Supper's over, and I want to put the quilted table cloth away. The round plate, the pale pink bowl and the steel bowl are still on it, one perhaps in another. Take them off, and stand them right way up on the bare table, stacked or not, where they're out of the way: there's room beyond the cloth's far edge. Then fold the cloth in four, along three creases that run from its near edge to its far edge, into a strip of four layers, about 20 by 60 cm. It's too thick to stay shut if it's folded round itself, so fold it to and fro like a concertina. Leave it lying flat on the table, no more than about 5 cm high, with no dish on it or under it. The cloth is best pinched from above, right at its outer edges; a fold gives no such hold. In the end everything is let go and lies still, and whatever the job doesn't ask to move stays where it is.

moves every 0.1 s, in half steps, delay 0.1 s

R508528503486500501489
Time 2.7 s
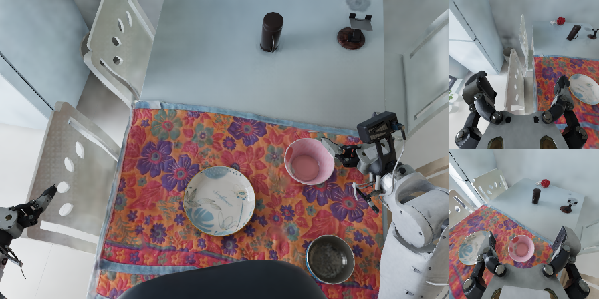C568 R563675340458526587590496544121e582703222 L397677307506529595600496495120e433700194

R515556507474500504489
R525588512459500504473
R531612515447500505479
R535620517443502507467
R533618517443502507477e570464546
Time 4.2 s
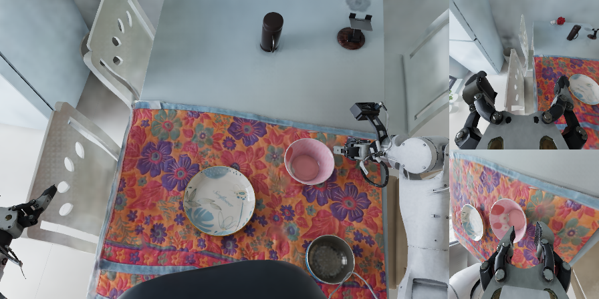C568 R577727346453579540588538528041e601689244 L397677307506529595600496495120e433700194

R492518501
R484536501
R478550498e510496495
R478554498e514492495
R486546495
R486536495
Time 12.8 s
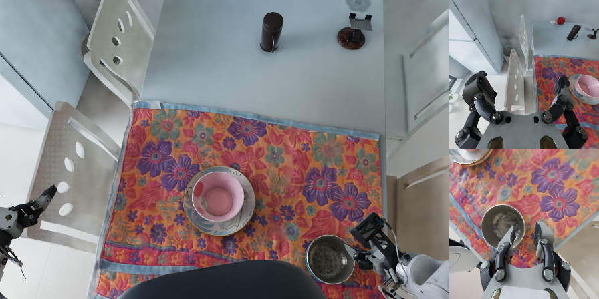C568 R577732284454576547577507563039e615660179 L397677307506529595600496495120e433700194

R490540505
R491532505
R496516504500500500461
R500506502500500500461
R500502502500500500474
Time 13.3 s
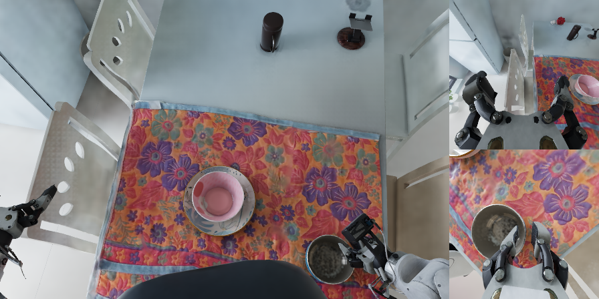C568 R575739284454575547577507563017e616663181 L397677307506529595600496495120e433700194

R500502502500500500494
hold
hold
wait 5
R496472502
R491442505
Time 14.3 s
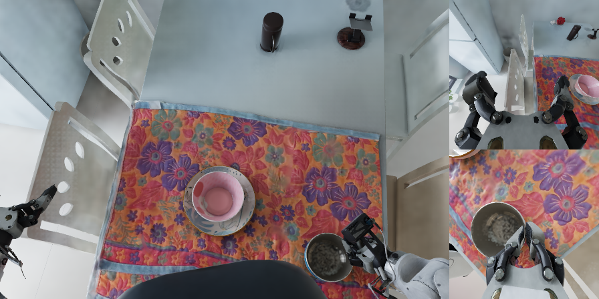C568 R575738285454576547577508563004e616664182 L397677307506529595600496495120e433700194

R453432528
R422438545
R397438553502498502497
R395440555
R393442555504498502497e521540606
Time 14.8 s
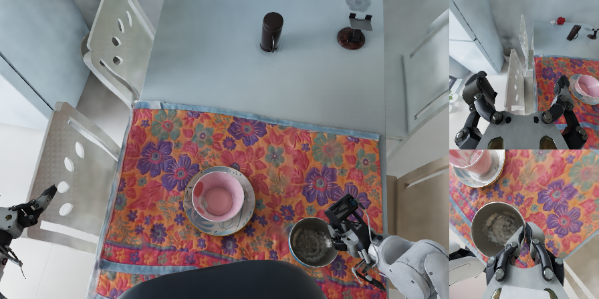C568 R561725294456576547579508561004e620666193 L397677307506529595600496495120e433700194

R393442555e515536622
R388460558504498500497
R384474562
R384488564502498500497
R383490568
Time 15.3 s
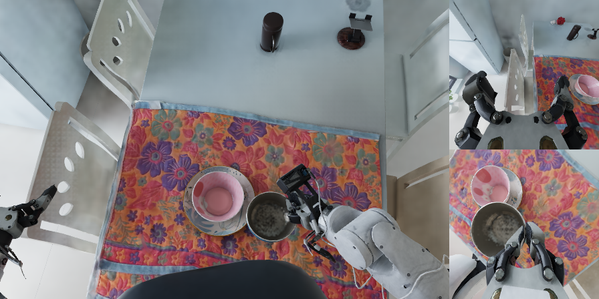C568 R534717308457576548580507560004e620675224 L397677307506529595600496495120e433700194

R377492567
R378492565502500502497
R399494553
R416492541
R458496522
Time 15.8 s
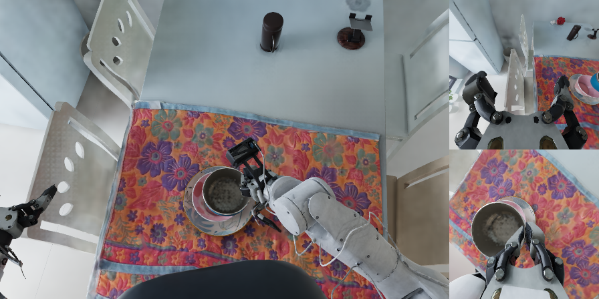C568 R506717324457576549580507559004e599689247 L397677307506529595600496495120e433700194

R483496507
hold
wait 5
R498526498500502504497
R496552496497502506497
R499572490494500503497
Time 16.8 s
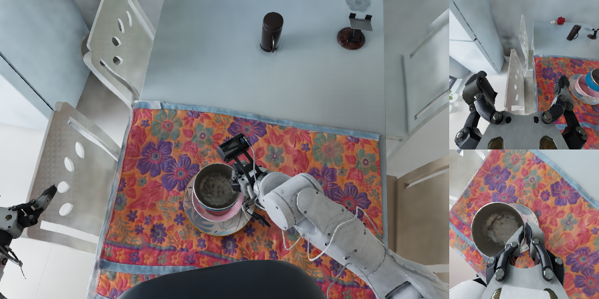C568 R504721324455575549580509559004e595691248 L397677307506529595600496495120e433700194

R499572492493500505497
R499556492496500504497
R503540494
R500518498500500500525
R500510498498500500525
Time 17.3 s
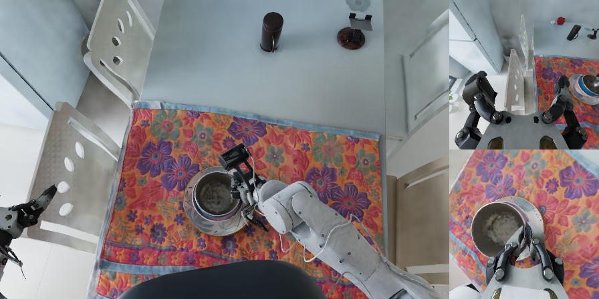C568 R504732323453575547580512559006e595693244 L397677307506529595600496495120e433700194

R500504498498500500519
R502504498498500500505
R500504498
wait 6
R508470497504498496500
R517438491509494493500
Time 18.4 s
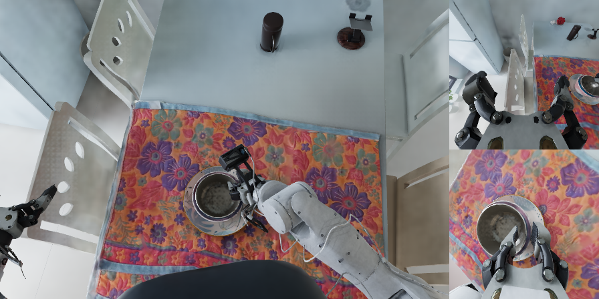C568 R504731322454576546579512559028e596692244 L397677307506529595600496495120e433700194

R518430480520484484500
R515444465528476474500
R507468442533468467500
R504482430535466463500
R503498426536464461500
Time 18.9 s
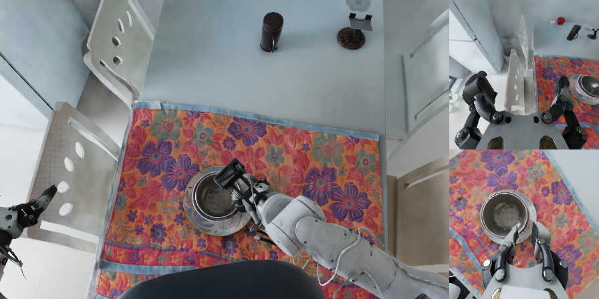C568 R508720314460573555567482572028e603688245 L397677307506529595600496495120e433700194

R502508428536462461500
R504518432535464463500
R504524430535464463500
R502528430534464461500
R502530432534464461500
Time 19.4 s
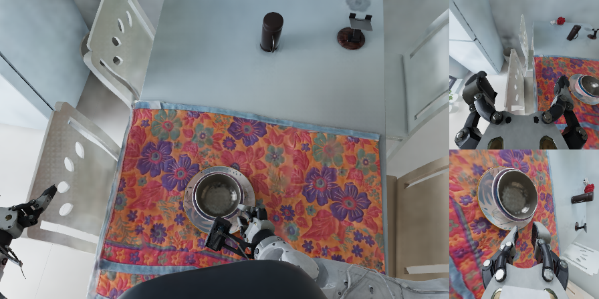C568 R509723299465564568528438573028e609684241 L397677307506529595600496495120e433700194

R504542432534464461500
R504556428534464461500
R506562432531468465500
R506562436527470466500
R505540462514482479500
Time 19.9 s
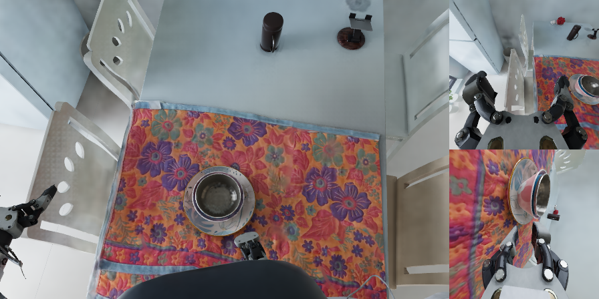C568 R511734284463552577484415550028e611684237 L397677307506529595600496495120e433700194

R501518486503494494500
hold
hold
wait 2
R490516519
R480534540
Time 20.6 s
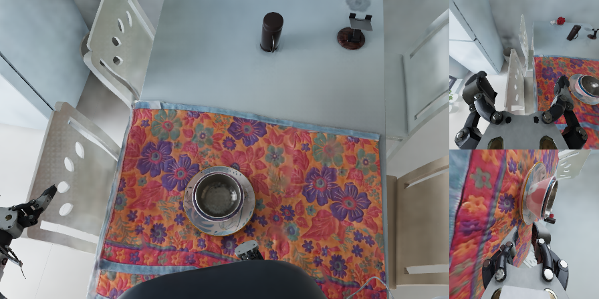C568 R511738281462552577476414546028e611684236 L397677307506529595600496495120e433700194

R475544558
R474548564
R479536554
R486524541
R485518533
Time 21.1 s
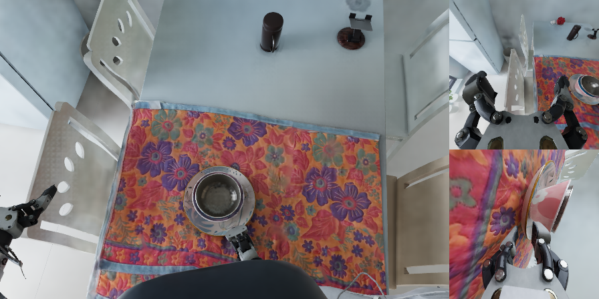C568 R505749292461551577476414545028e604689239 L397677307506529595600496495120e433700194

R487518533
R492510521500502500472
R501508508498502498472
R502500502500500500484
R500496504500500500492
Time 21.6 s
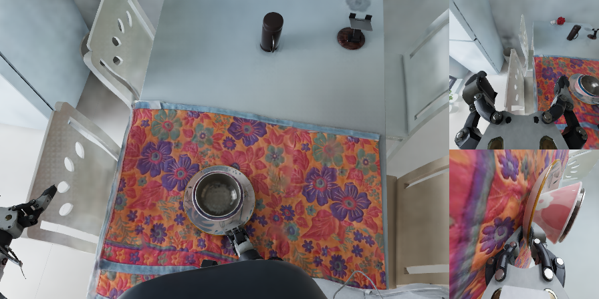C568 R503752297462552576476415546009e601691241 L397677307506529595600496495120e433700194

R500496504500500500492
R500494504502500502492
R500478504
R500460502
R496450504
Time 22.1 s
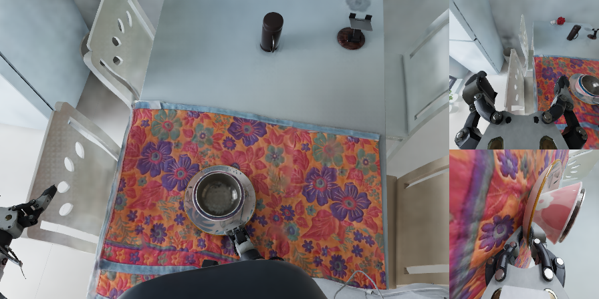C568 R504751297462552576475415546009e602690241 L397677307506529595600496495120e433700194

R496448504
R497466506
R497482506
R498492504
R498492504
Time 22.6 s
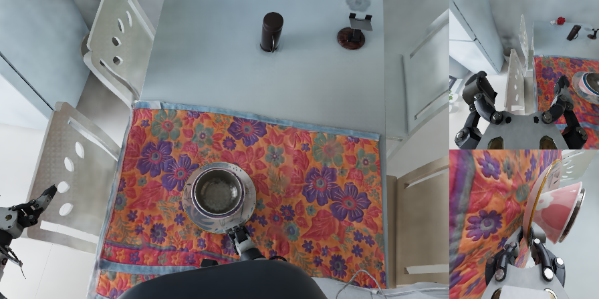C568 R503744297462552576476415546009e603689241 L397677307506529595600496495120e433700194

R498492504
R498492504
R498494504
R500496504
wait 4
R514500519500504500492
R531500539500508500492
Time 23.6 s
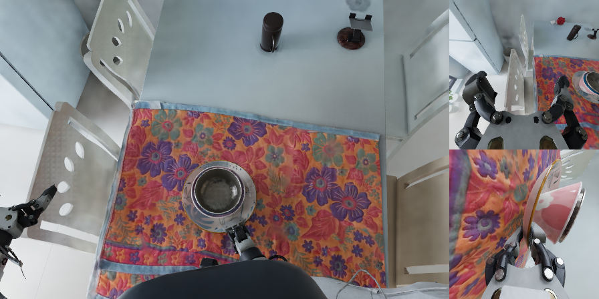C568 R503743298462552577476414546009e604688241 L397677307506529595600496495120e433700194

R554500569500512498492
R569504586500514498492
R583502604502518498492
R586502610500518500492
R588502612500518500492
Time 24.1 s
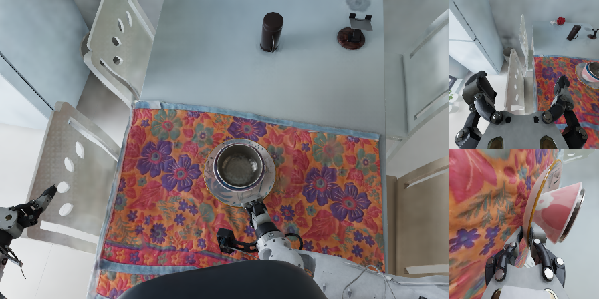C568 R518744316470552580481415549009e608684244 L397677307506529595600496495120e433700194

R592500615502520498492
R592500615502520498492
R590500613502520500492
R592500613500520498492
R592502613500520498492
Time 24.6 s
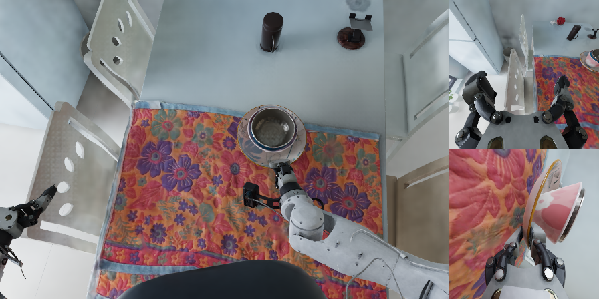C568 R539744344483552584489415551009e609680249 L397677307506529595600496495120e433700194

R588500614502520500492
R588498612502520500492
R590498613500520500492
R590498613500520500492
R587498606500518500492
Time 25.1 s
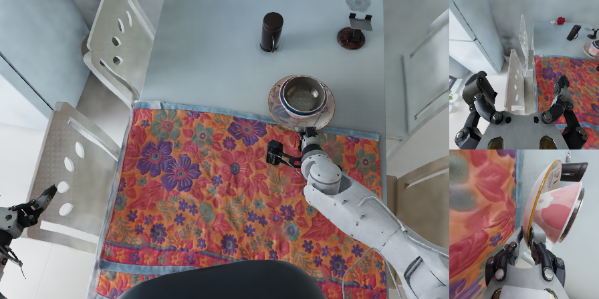C568 R563745375498552585497415552009e602680258 L397677307506529595600496495120e433700194

R583498600500518500492
R558520567502514500492
R535540539502508500492
R513548513
R508540503
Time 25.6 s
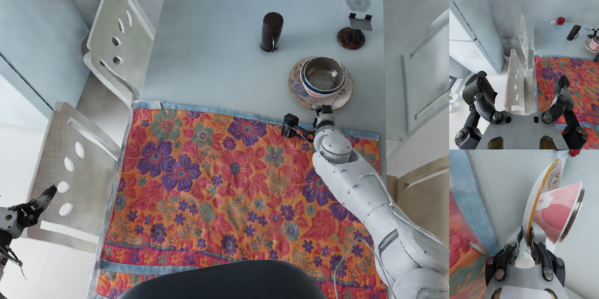C568 R574750389504552586501414552009e592680266 L397677307506529595600496495120e433700194

R506514503500502500514
R504502500500502500514
R504504496498502500511
R506506497
R507508495
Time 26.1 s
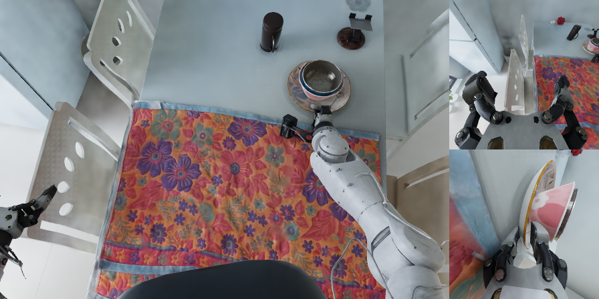C568 R574752390505551586501414551022e589681267 L397677307506529595600496495120e433700194

R509508495
R509508495
R506508497
R504508496
R502504498
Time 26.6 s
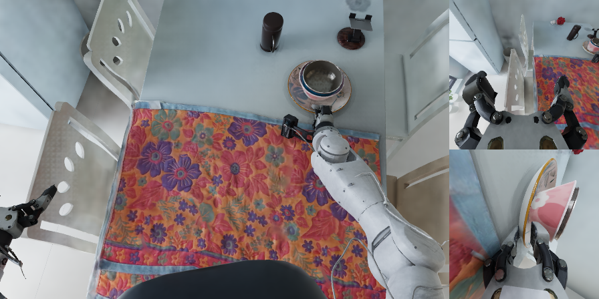C568 R575752390505551586502414551022e589681267 L397677307506529595600496495120e433700194

R498502498
hold
hold
hold
hold
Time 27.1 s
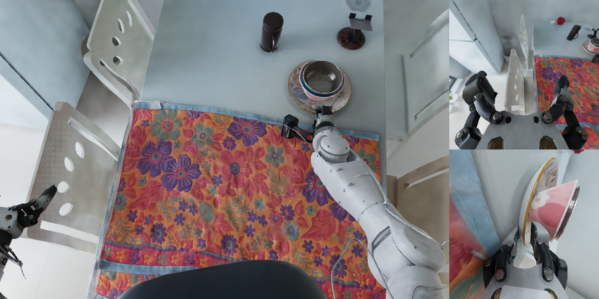C568 R575752390506552585502414552022e590681267 L397677307506529595600496495120e433700194

R497484472 L507514507492500501475
R495466445 L517528512484500503475
R507456420488500503500 L525532516482502502460
R514454407474500504500 L525532516482504502472
R533452401449500505509 L523534516482504502460
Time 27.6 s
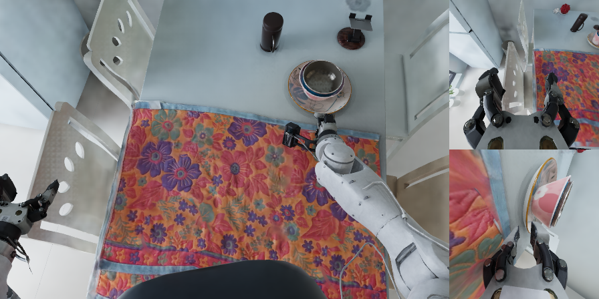C568 R575747377506558581503419558022e602679260 L400683309506540592600497495080e431699196

R545458398431500508509 L521534516482502502472
R557450405429502506512 L524546518480502502478e470494501
R557454407429504506508 L528556521478502502491e466492501
R550466416451520514507 L536588523469504505500
R553476426472540516500 L546612528463504507500
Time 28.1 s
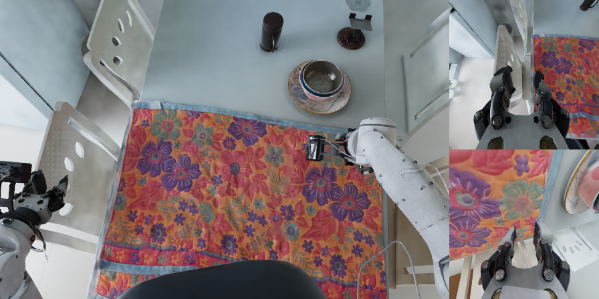C568 R587738345500596528513472595037e617666254 L406698313505559580600499494040e426698200

R551494420490558517500e557452449 L549624531459504504500
R547500422504570518500e566436432 L549624531460504502500e482490545
R552508414505572516500 L544622528466504503500e482490541
R548512412504572518500 L536624523469504505500
R548514410504572518500 L530604519476504502500
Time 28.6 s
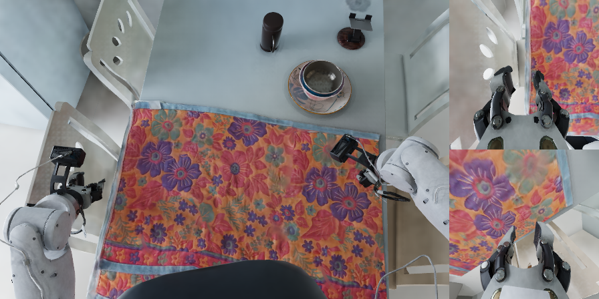C568 R596737329498596528566481572039e627652243 L416727319504581559600501492040e424697208

R550514410505572516500 L527582516482504500500
R552516408505572514500 L513544511490500501500
R555518407503572516500 L508514503
R550514412503566516500
R545510424503562512500 Le484496497
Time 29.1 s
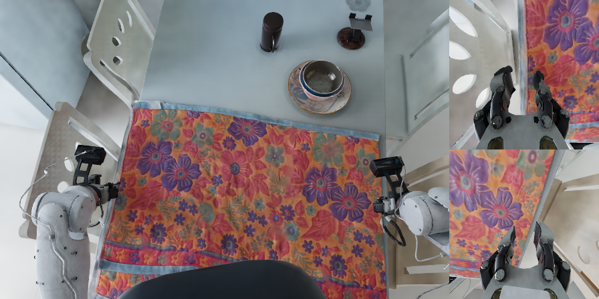C568 R608740307501594535600497506039e632624236 L420740321504587550600501491040e425696214

R526504456501534506500 Le484496497
R509502487500508500500
hold
hold
hold
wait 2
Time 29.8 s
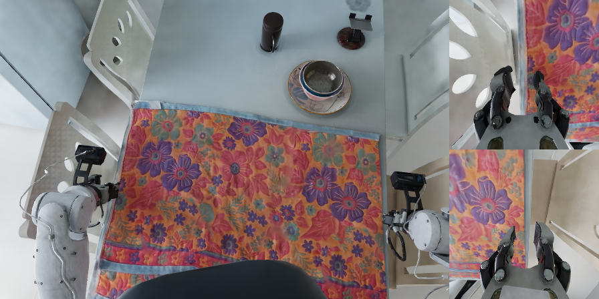C568 R611741302504594535600499491039e632619234 L420740321504587550600501491040e424696214

hold
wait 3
R500524498 L500526500
R500550498 L500552500
R501556492 L501560492
R503550492 L505552492
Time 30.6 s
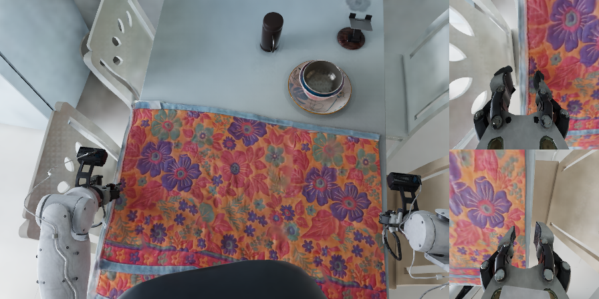C568 R611746302504593536600499492039e632623235 L419745322503586551600501492040e424696213

R505538494 L504538496
R503530494 L502530496
R503516494498500500461 L500518496500502500460
R503506494498500500461 L502508496500502500460
R503504494498500500474 L501506494498500502474
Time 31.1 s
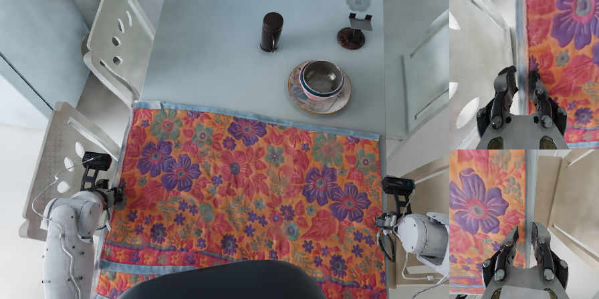C568 R611753302504593536600499492018e633630236 L420752322504586551600501491018e424696213

R505502494498500500492 L498506496498500502491
R505502494500500500492 L498506496498500500491
R505502494500500500492 L498506496498500500491
R504502496 L498504496
R504502496 L498504496
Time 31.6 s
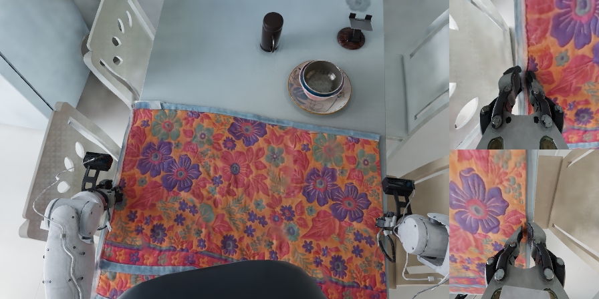C568 R611753302503593536600500492009e633630236 L420752322504586551600501491009e424696213

R502502498 L498504496
R502500498 L498502498
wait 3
R494500499 L494486499
R488498501 L490470499
R474496504 L484442505
R461496507 L479422508
R445494511 L477398512
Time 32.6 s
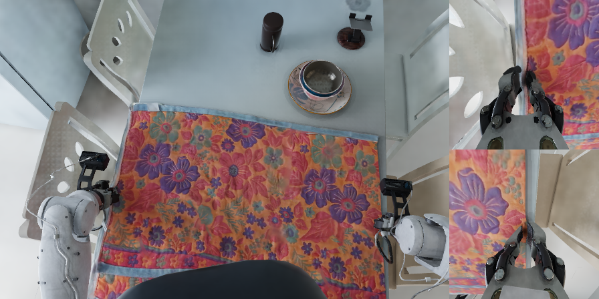C568 R609753301505594535600498491009e633631236 L419747320504588548600500491009e423695213

R435494512501500506492 L479384514
R422494515503500510492 L480368516506500501491
R420492517503498510492 L483364514506500501491e453472534
R416492517503498510492 L487360515506500499491e380432521
R416494517503498510492 L487360513
